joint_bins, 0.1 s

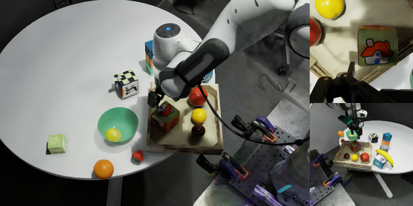R joints 6 15 2 -136 0 152 10, 500 70 145, -1 1 -100, 4 100 1, 87. Camera 85 590 1110, 37 -42 -83, -75 -66 0

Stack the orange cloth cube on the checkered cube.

128 128 128 127 128 129 128 253
